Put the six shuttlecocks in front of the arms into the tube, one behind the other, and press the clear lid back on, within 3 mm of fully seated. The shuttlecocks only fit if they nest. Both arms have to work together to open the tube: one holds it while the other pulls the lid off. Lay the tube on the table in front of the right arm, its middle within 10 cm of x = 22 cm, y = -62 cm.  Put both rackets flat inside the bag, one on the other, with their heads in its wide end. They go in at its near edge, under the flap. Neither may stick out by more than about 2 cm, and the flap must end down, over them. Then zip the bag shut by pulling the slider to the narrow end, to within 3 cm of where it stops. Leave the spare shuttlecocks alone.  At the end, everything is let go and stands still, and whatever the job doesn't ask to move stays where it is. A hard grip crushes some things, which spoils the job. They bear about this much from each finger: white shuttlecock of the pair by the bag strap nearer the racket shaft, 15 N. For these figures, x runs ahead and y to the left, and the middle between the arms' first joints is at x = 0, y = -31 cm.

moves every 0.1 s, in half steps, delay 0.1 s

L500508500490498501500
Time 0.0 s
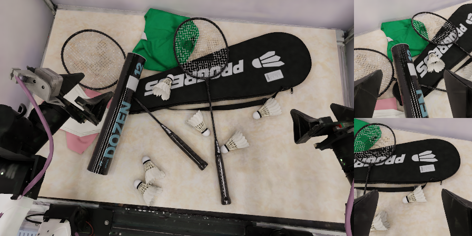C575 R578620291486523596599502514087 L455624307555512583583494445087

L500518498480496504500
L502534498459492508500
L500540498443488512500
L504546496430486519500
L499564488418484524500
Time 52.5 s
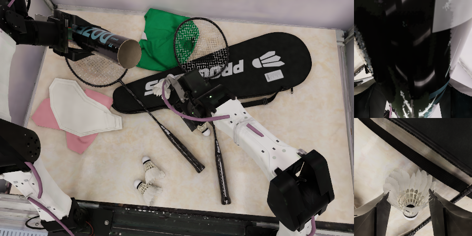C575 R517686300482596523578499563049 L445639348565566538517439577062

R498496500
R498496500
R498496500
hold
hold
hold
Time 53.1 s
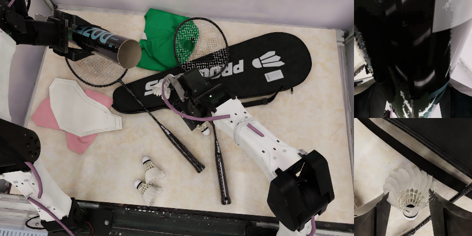C575 R516685301482596523578499563049 L445639348565566538517439577062

hold
hold
hold
R500480500
R502458500
R504414500502502502500
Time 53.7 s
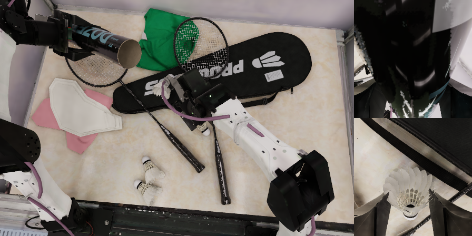C575 R516684300482596523578499563049 L445639348565566538517439577062

R508380497504506502500
R521362492515520505500
R533350489525534508500
R549358487539554510500
R559374490548568515500
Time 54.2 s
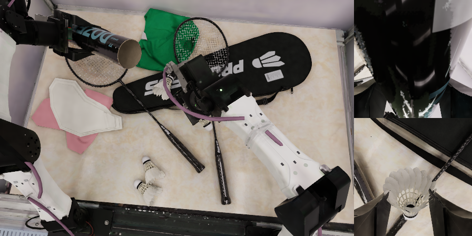C575 R517665301482593531583497556049 L445639348565566538517439577062

R562398496552580521500
R557408510557584529500
R553406523562586536500
R549402527566586542500
R549398527569586549500
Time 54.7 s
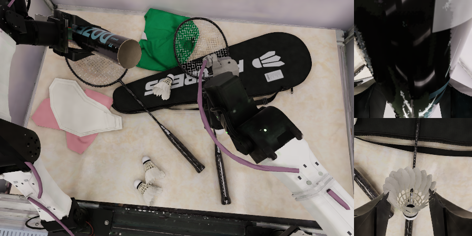C575 R529646296493579561599497515049 L445639348565566538517439577062

R551396527570584553500
R551396527570582559500 L517502490496498500490
R553396527569580564500 L532506481490498503490
R553400523569576568500 L568514459480496506490
R554400519569574570500 L600514436473494511490
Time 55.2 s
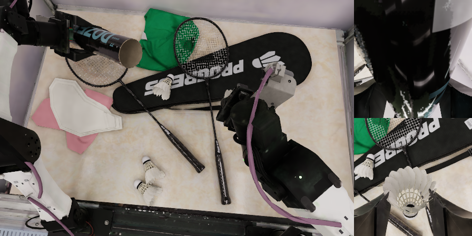C575 R537630297509552585592528474049 L446641348564567537516441579062

R556400517569570572500 L626504417471492515490
R558398514570568574500 L634490412472490517490
R555408511565562570500 L628488417474486517490
R553416507561556566500 L619500420470484519490
R543434506549546553500 L601514428468482517490
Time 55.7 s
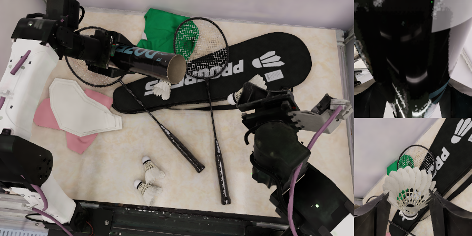C575 R545615298528526593560570463049 L473645334560577522522458588062

R537448504540536542500 L588516433468482517490
R526468503527526527500 L559514442471482515490
R518484500518516516500 L535510452477482514490
R512492499511510509500 L511506467483486512490
R508498499506506503500 L494502477489488511490
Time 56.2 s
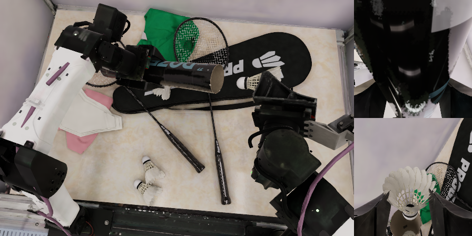C575 R549607299539515591538587469049 L491648324554583513520472594062

R508502499504506502500 L486500481493492509490
R508502497 L486498483495494507490
R506504497 L488496483497496506490
R504502498 L488496483497496506490
L490496483496498504490
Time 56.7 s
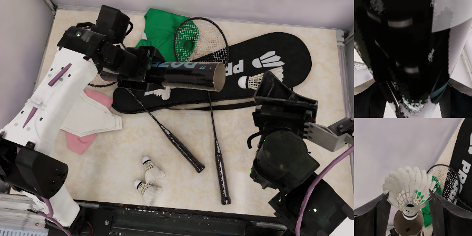C575 R550608299541514590537588470049 L491649324552585512517476595062

L492494485
L495494488
L497496494
hold
hold
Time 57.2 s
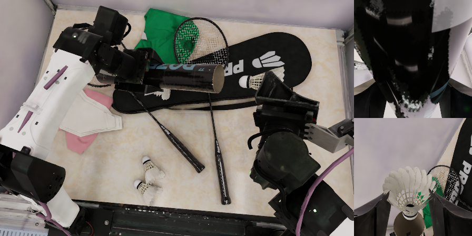C575 R550607299542513590536588470049 L490648322550586512517477596062

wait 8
R484508506
R471514509
R453524515
R442530522
R440528524
R440518524504504504500
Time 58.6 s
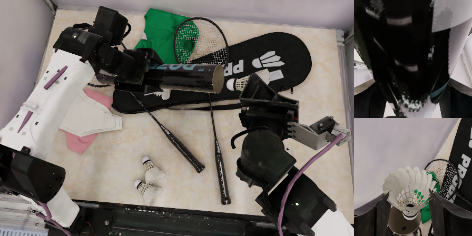C575 R543613300539515591539586468049 L490648322550586512517477596062

R442508524509506507500
R442502526509506509500
R450504523509506507500
R458502522507506507500
R477490514507506507500
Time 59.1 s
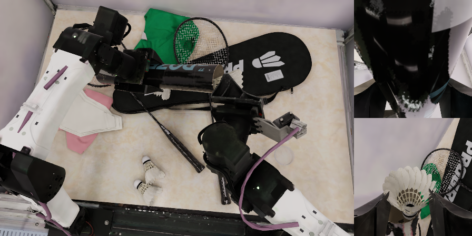C575 R532619304539515591540586468049 L489648322550586512517477596062

R489486511507506505500
R497484506506504503521
R501484506506504503521
R499484506504504504516
R499488506
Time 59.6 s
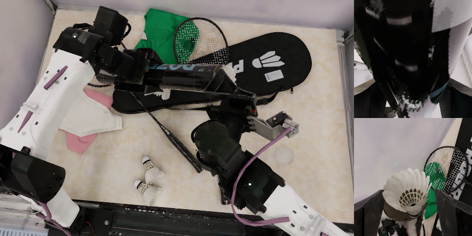C575 R530619305540514591537588470069 L489648322550586512517477596062

R500490504
R498496504
hold
hold
hold
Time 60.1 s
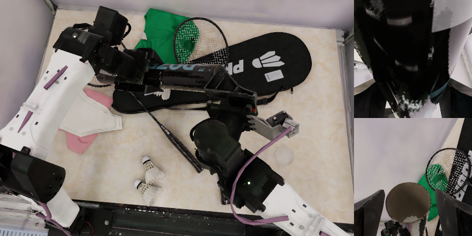C575 R530618305541513590537588470070 L490648322550586512517477596062

hold
hold
hold
hold
hold
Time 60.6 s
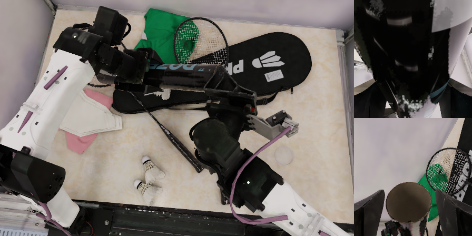C575 R529618305541513590536588470070 L490648322550586512517477596062

hold
R518492494
R535482489
R556472476498496496500
R575464464495492494500
R541496452484476479500
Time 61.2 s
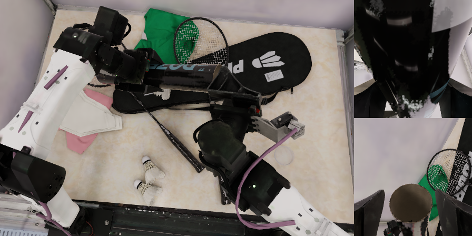C575 R532615303541513590536589471070 L490648322550586512517477596062

R498532444474462464500
R440580438461444448500
R403614431452430436500
R388622425449424433500
R390622420449422433500
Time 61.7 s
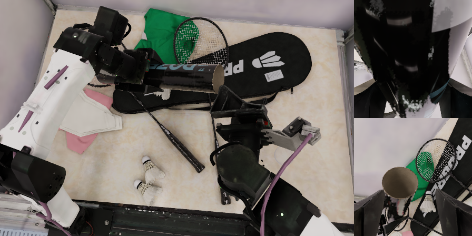C575 R529618293522520595557576471070 L490648322550586512517477596062

R391624418451422430500
R389624416451420430500
R389614416455420434500
R389602414458418438500
R393600412460418442500
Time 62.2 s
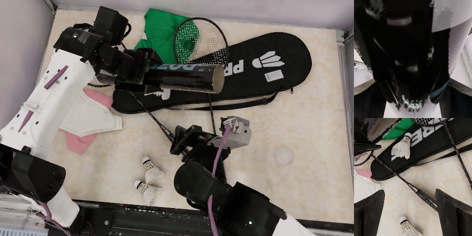C575 R509638279492545589591540488070 L490648322550586512517477596062

R393600410460416442500
R394600408462416443500
R396600408462414445500
R416602422467428455500
R437602436472440463500
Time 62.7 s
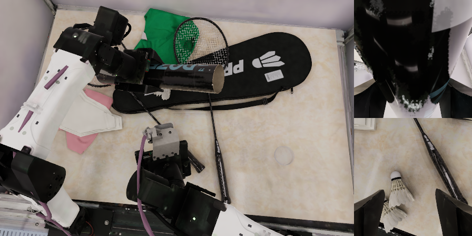C575 R487657264475570567596508527070 L490648322550586512517477596062

R468586457482460478500
R483566474489474489500
R488534485496484498500
R489518491498490502500
R489512493498492504500
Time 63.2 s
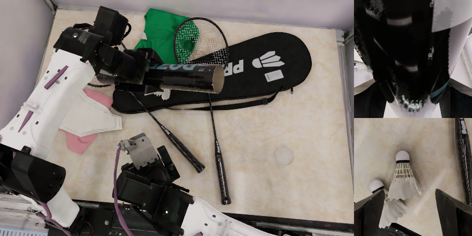C575 R483670258475580555590498544070 L490648322550586512517477596062

R489512495498492504500
R491512495498492504500
R493512495498494502500
R495510494
R494502497
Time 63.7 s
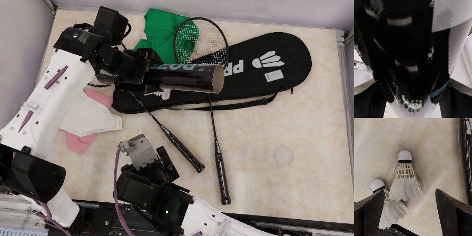C575 R482671258473580554589499546070 L490648322550586512517477596062

R496502498
hold
hold
hold
hold
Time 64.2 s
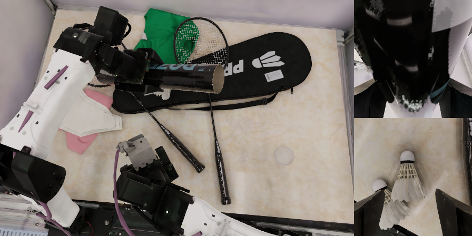C575 R481671258471580553588500547070 L490648322550586512517477596062

hold
R498514496500498500500
R495528492
R493552493
R491566495
R492560499
R490546503
R486524505503500506500
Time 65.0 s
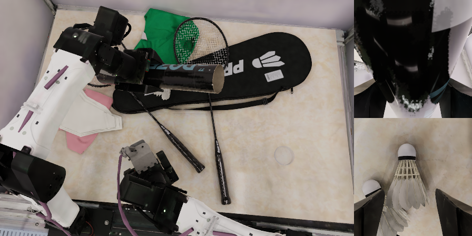C575 R482683256473581552588498548070 L490648322550586512517477596062

R485512508503500508500
R486504505503500506500
R492502505
R494500503500500502495
R496498502500500502495
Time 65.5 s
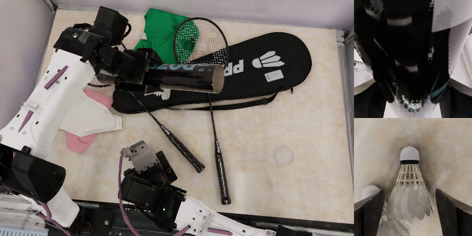C575 R481685256471580553588500548069 L490648322550586512517477596062

R498498502500500502495
R498498502500500502495
R498500502500500500495
R500500502500500500495
R500500502500500500495
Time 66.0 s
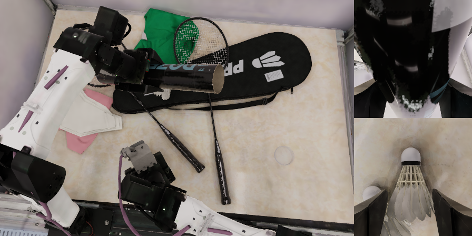C575 R480685256471580553588500548060 L490648322550586512517477596062

R500498502500500500495
R500498502500500500495
R500498502500500500495
R500500502500500500495
R500500502500500500495
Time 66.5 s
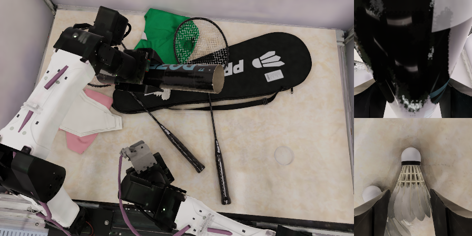C575 R480685256471580552587500549052 L490648322550586512517477596062

R500498502500500500495
R500498502500502500495
R500498502500502500495
R500498502500502500508
hold
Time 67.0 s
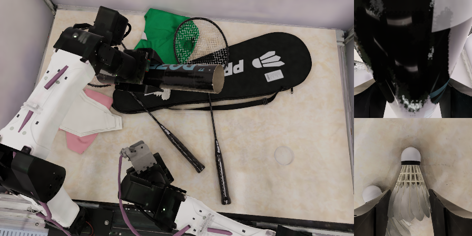C575 R480685256471580552587500549050 L490648322550586512517477596062

hold
hold
R500478502
R500458502
R502416502
R506378501502500500500
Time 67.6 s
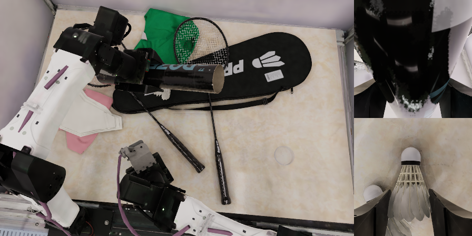C575 R480684256471580552587499549050 L490648322550586512517477596062

R531354509504492496500
R556340517507482491500
R595352529510470481500
R622372538513458471500
R639390543514450462500
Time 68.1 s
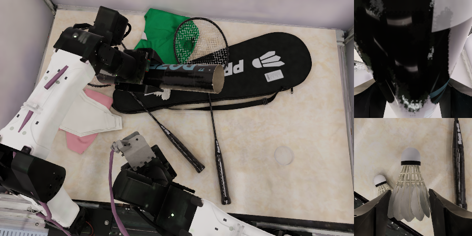C575 R484660260469579553583496555050 L490648322550586512517477596062

R639396541516444460500
R632394537516440462500
R628390538519438464500
R628390538521436464500
R628390536523434464500
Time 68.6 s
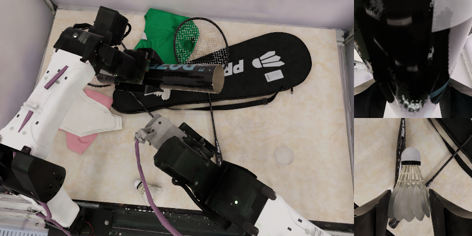C575 R509641271471580553563474573050 L490648322550586512517477596062

R626392534523434464500
R624394532525432463500
R622394532524432461500
R617398529526432461500
R604404534525434463500
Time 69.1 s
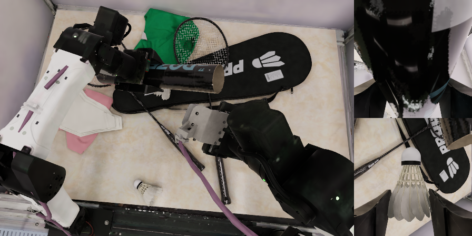C575 R533621282471578555531453583050 L490648322550586512517477596062

R592414537525436465500
R551444551518446474500
R515476569510456479500
R480510566501466486500
R469522555497476492500
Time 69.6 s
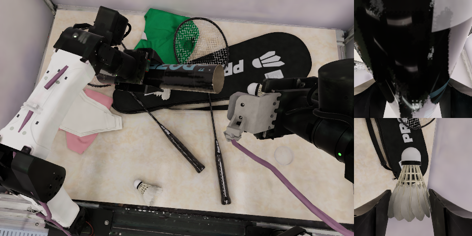C575 R549607294471575559501439579050 L490648322550586512517477596062

R476510526498484498500
R487490507502490504500
R492480499505494506500
R495486494503494506500
R495490494503496506500
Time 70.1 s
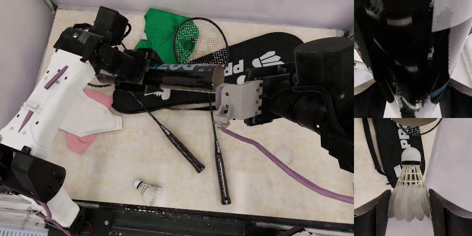C575 R546610300470578555493441580050 L490648322550586512517477596062

R495490494503496506500
R497490494503496506500
R497490494
R500490496
R500492496
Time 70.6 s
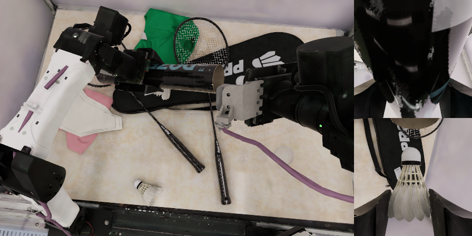C575 R545610300467577554493441580050 L490648322550586512517477596062

R500496498
hold
R498506504
R499506506
R498504504
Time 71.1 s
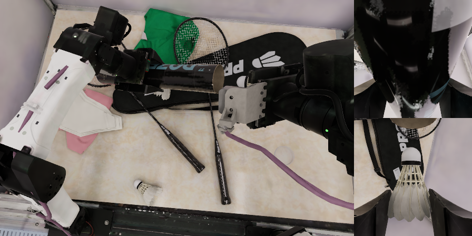C575 R545608299466576555493440579050 L490648322550586512517477596062

R500504504
R500504504
R500504502
R500504502
R500504502
R489512507498498498500
R477520512496496500500
R460530518494492501500
R446538523494490503500
